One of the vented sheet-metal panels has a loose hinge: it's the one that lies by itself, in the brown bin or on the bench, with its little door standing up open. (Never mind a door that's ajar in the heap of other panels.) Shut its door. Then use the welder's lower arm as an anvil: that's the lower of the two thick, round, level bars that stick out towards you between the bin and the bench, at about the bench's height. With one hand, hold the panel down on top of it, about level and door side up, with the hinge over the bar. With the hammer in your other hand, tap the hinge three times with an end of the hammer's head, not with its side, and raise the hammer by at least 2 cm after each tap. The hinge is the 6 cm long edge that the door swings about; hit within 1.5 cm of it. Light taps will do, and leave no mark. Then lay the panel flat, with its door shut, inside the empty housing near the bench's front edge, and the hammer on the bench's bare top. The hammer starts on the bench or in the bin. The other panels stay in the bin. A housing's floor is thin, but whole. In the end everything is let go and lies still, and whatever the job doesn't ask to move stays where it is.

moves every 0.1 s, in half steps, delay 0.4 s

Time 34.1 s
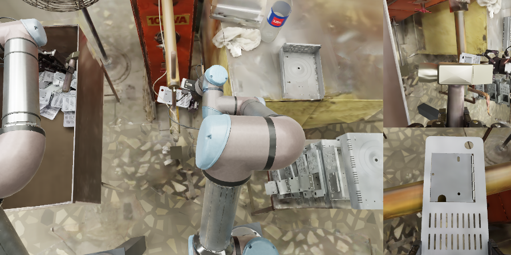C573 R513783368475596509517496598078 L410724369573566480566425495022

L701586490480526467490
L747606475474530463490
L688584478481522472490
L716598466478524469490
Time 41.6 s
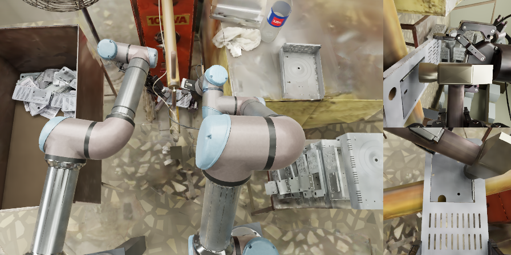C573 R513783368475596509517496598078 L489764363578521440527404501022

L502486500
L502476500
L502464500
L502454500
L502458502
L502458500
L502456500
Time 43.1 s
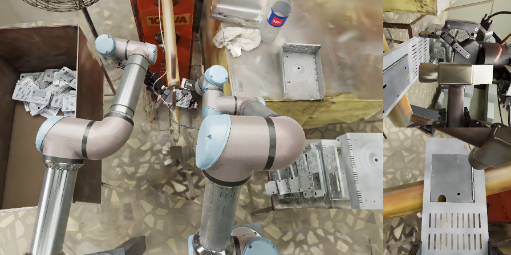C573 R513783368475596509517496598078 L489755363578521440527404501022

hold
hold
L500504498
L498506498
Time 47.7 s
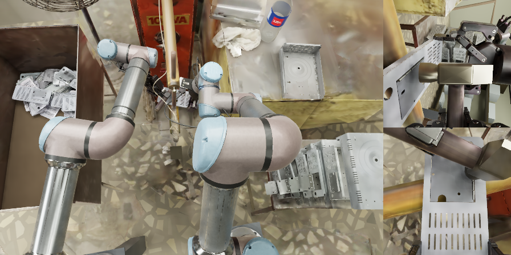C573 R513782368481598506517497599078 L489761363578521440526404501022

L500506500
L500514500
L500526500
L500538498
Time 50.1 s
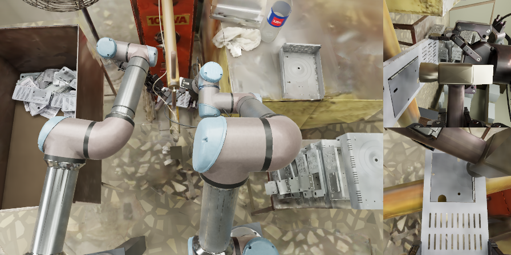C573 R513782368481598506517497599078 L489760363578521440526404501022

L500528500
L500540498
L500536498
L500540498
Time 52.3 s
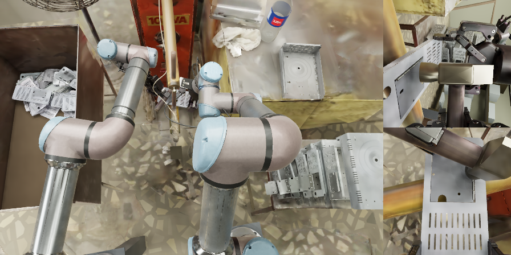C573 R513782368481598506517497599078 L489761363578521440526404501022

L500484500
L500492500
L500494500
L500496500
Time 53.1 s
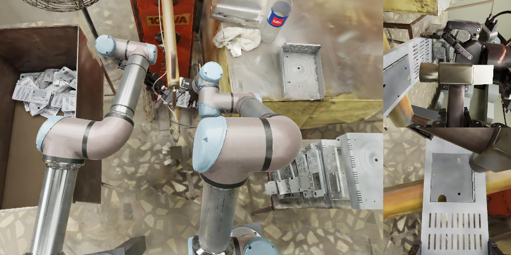C573 R513782368481598506517497599078 L489756363578521440526404501022

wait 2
L485476510508500503490
L445408538523498513490
L388316573545494526490
L395328568544494523490
L349258587560488535490
L381310564547488530490
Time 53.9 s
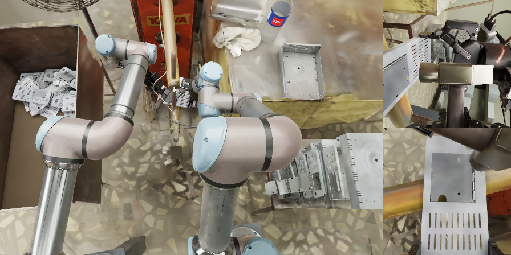C573 R513782368481598506517497599078 L488754364577522441527404499022

L347258570558480539490
L381310552545482530490
L365284550548476534490
L378308540543478529490
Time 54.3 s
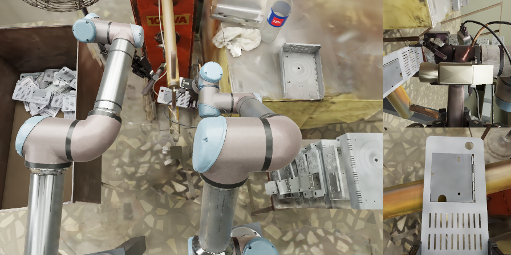C573 R513782368481598506517497599078 L476734372576540448537408484022

L408356527532482522490
L437400519522488515490
L467444510513494508490
L483472506505496505490
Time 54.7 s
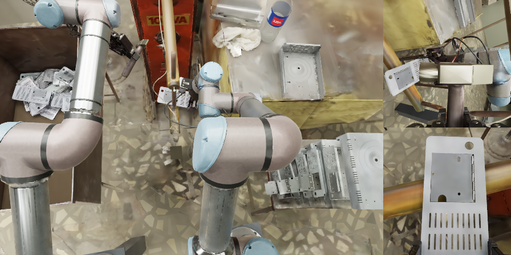C573 R513782368481598506517497599078 L460709379572559464551419469022

L492486503
L496492502
L498496502
hold
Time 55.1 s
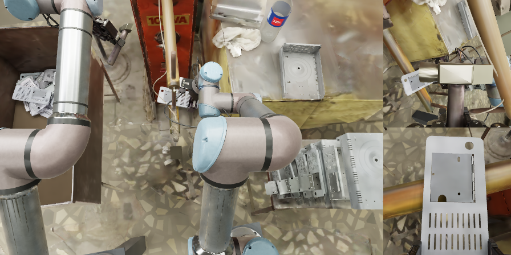C573 R513782368481598506517497599078 L451695382569568475558427464022

hold
hold
R500488500
R500464500
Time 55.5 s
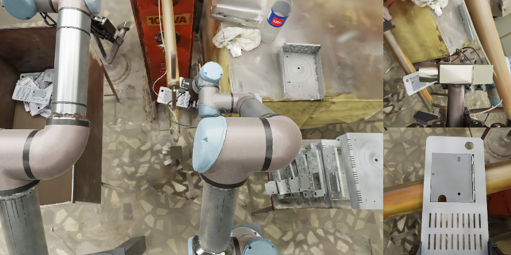C573 R513782368481598506517497599078 L450694382569569476559428464022

R500452500
R500454502
R500466502
R500478502
R500486502
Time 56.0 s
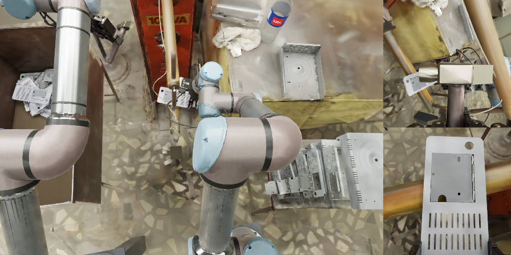C573 R513781368481598506517498599078 L450693382569569476559428464022

R500490502
R500492502
R500494502
R500496502
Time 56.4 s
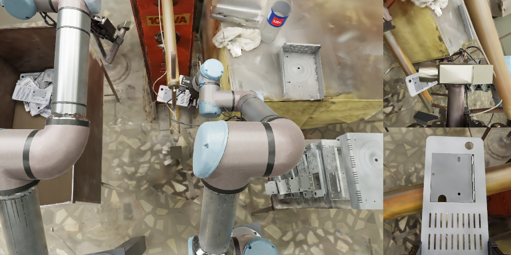C573 R513777368481598506517498599078 L450694382569568476559428464022

hold
hold
hold
hold
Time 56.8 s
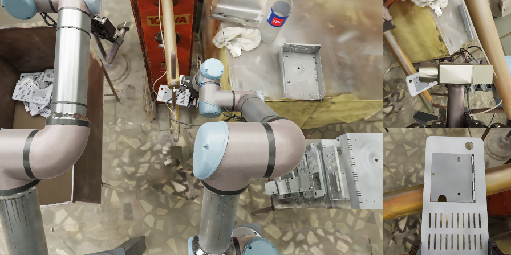C573 R513776368481598506517497599078 L450694382569568476559428464022

hold
R517500510498506500490
R566496538496524498490
R642490576495550495490
R736482611491580493490
R710486596491570495490
R782478604489592493490
R719484575491570495490
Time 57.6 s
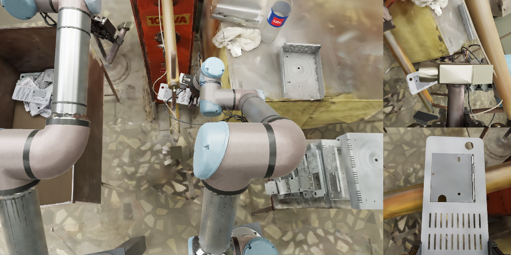C573 R517775371482598507522498598078 L450694382569568475559428464022

R793474576491592495490
R729480552493570495490
R807472547491592495490
R740480531492572497490
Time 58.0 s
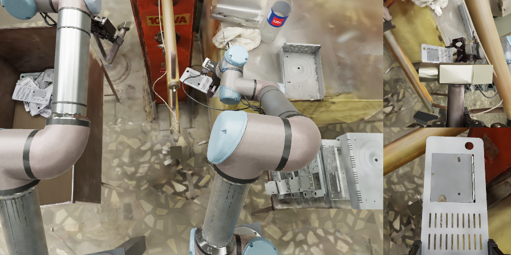C573 R546773384487599508553500585078 L450694382569568475559428464022

R806472519491592495490
R737478506492570497490
R789472491493586495490
R719480486494564497490
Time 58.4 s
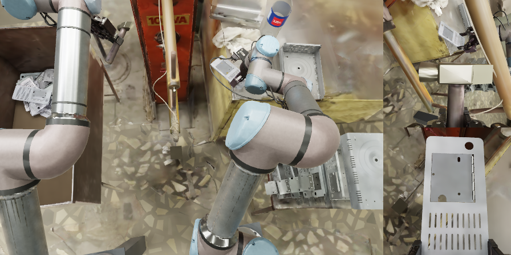C573 R573770390491599509575501566078 L450694382569568475559428464022

R751474472492574497490
R744474461494572497490
R714478459494562497490
R655486466496546498490
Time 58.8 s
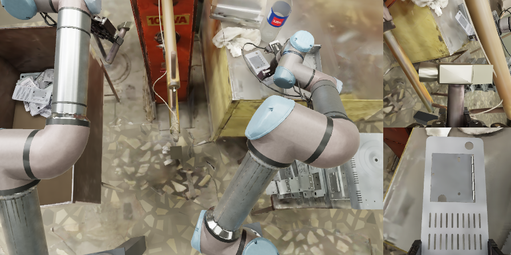C573 R609766392496600508594501534078 L450694382569568475559428464022

R598494476496528498490
R552500484498516500490
R525502491498508500490
R513504493
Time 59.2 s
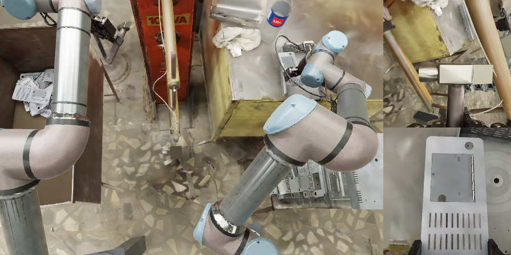C573 R633763389499600506599500510078 L450694382569568475559428464022

R506504497
R504504497
R502504498
hold
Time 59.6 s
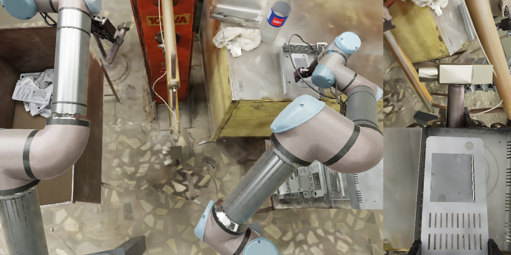C573 R642762387500600505600500501078 L450694382569568475559428464022

hold
hold
hold
R515532522502500498490
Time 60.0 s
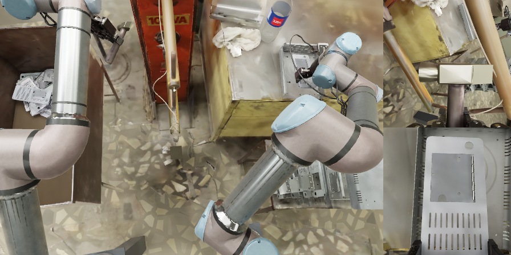C573 R642762387500600505600500500078 L450694382569568475559428464022

R545596558507504493490
R560630574509506491490
R553616565509506491490
R537584545507504495490
R519548524504504497490
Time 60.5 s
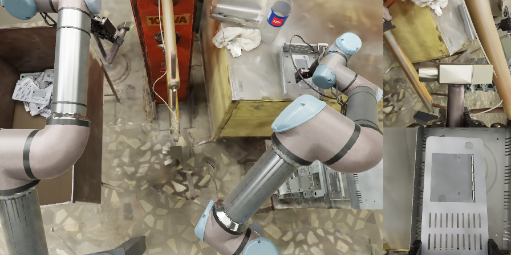C573 R643764387500600505600500500078 L450694382569568475559428464022

R508524513
R505510507
R502504504
hold
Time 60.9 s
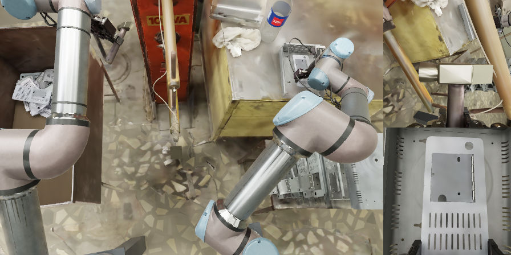C573 R649778395504600509600496498078 L450694382569568475559428464022

hold
hold
hold
hold
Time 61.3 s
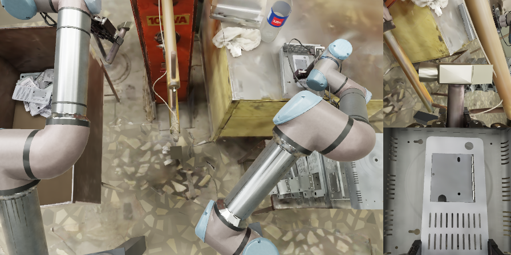C573 R650779396504599509600496497078 L450694382569568475559428464022

R498510500
R496522500502498500490
R494530499
R494542499504498500490
R492546501506498501490
R492546501506500501490
R494542499
R496538500
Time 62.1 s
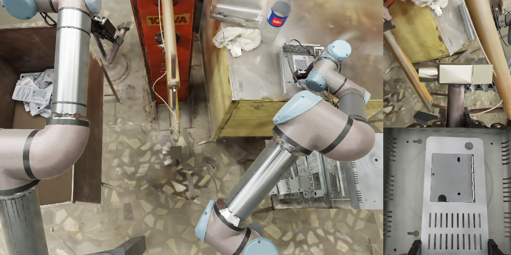C573 R650781396505599510600496497078 L450694382569568475559428464022

R498528498
R500520498
R500512498500500500514
R500508496500500500510
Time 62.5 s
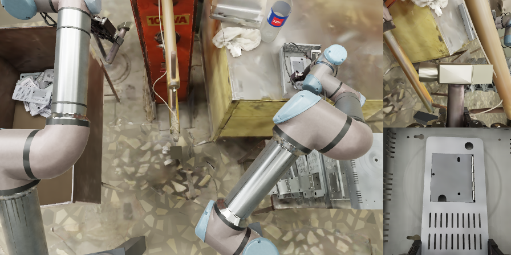C573 R649786396505599512600496498078 L450694382569568475559428464022

R500506496500500500510
R500506496500500500510
R500494496500500500510
R500480498
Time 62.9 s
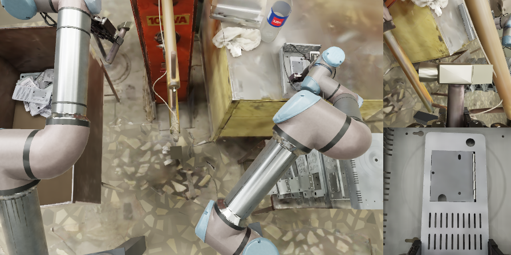C573 R649788397505599513600496497078 L450694382569568475559428464022

R500472498
R502460500
R502450502
R502454502
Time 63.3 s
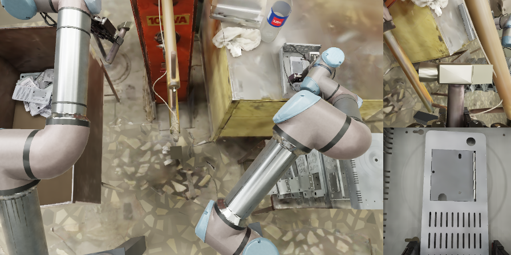C573 R649788396505599513600496497087 L450694382569568475559428464022

R502450502
R502448502
R502452502
R502448502
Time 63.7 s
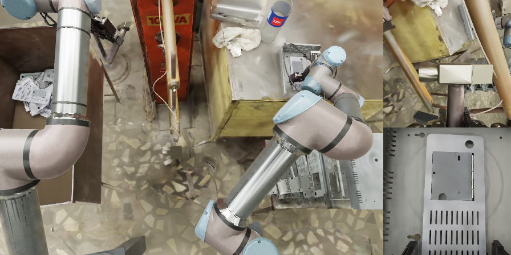C573 R648785396504599513600496497087 L450694382569568475559428464022

R502448502
R502450502
R502460502
R502470502
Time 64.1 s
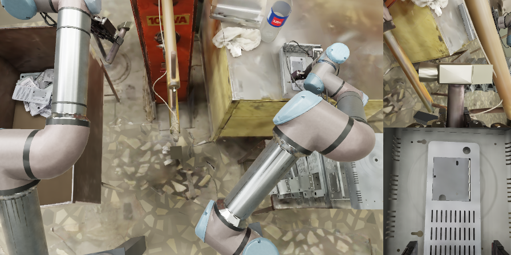C573 R648780396504599512600496498087 L450694382569568475559428464022

R502480502
R504484502
R504488502
R502492502
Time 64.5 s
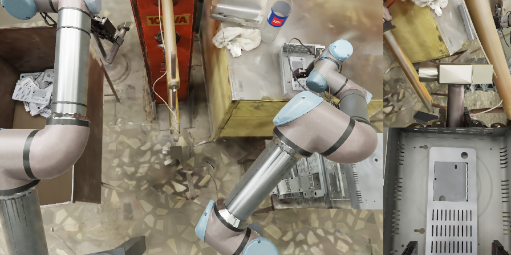C573 R648775396504599512600496498087 L450694382569568475559428464022

hold
hold
hold
R500504500
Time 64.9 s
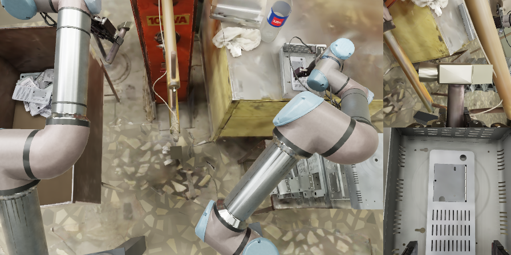C573 R649773396505599513600496497087 L450694382569568475559428464022

R500504500
R500504500
R500504500
R500504500
R500504500
R498504500
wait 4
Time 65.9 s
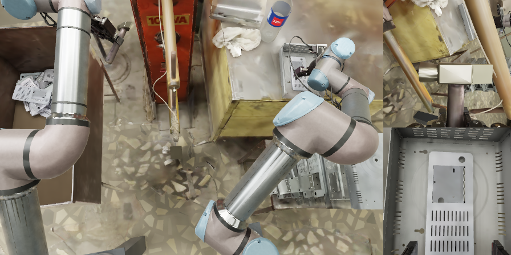C573 R649773396505599513600496497087 L450694382569568475559428464022

hold
L516494502506506503490
L559482509521518511490
L625460519542534521490
L698428530566550534490
L766392536590562541490
L724406529575552533490
L759374525587552533490
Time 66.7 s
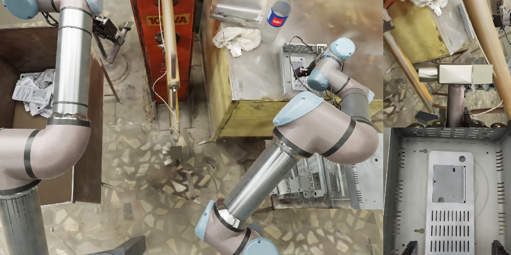C573 R649774396505599513600496497087 L454693383566571476559431458022

L689402517564538522490
L723370509576538521490
L738346498580538518490
L694372497565530514490
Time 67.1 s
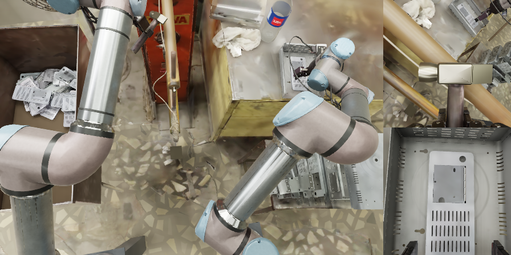C573 R649774396505599513600496497087 L482682386549586488554459427022

L689366488563526510490
L647390485550520506490
L604420488536514504490
L566448490522508503490
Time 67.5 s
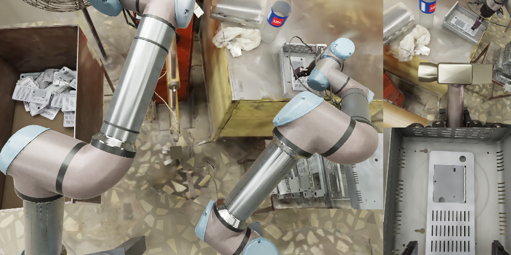C573 R649774396505599513600496497087 L509666388541591509543489410022

L535472494512504501490
L517486496506502501490
L508492499
L504496498
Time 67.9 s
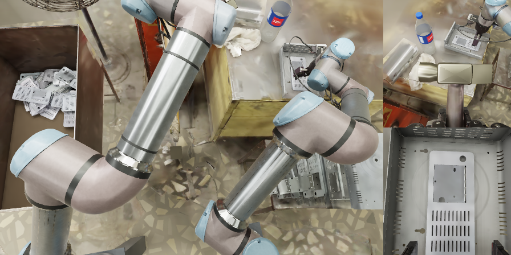C573 R649774396505599513600496497087 L525654386540589523536508407022

L502500500
hold
hold
hold
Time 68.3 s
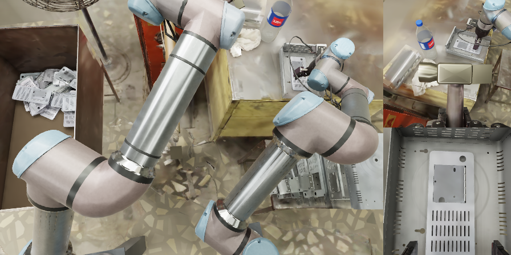C573 R649774396505599513600496497087 L527653386540588525535510407022

L509518507498498500490
L541564529498492500490
L586634555494482499490
L639724581492470499490
L623700569492472499490
L656764573492464499490
L619706551494472499490
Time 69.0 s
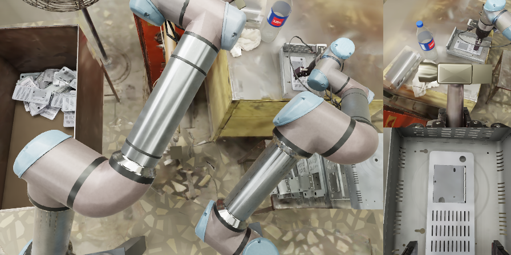C573 R649773396505599513600496497087 L530656388540588525537510408022

L649770548492464497490
L615712532494472497490
L642778525493464495490
L609718515494472497490
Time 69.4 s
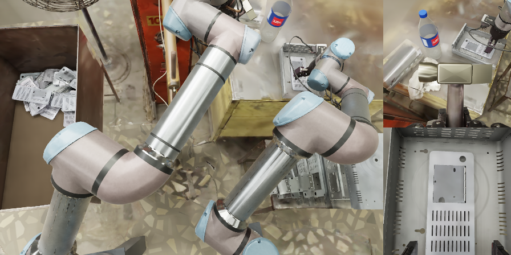C573 R649773396505599513600496497087 L546682397537589528549507413022

L629776503495464495490
L597716498497474496490
L611760485495468495490
L580700486497476496490
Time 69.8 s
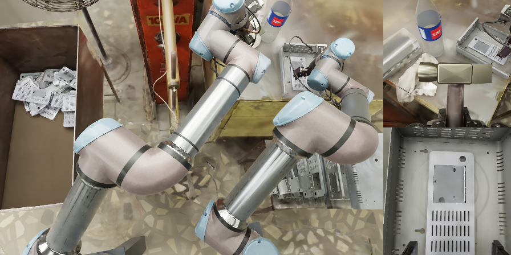C573 R649773396505599513600496497087 L562711401534589530560504420022

L586726474497472496490
L578722467497472494490
L566694468497474496490
L548644473498482496490
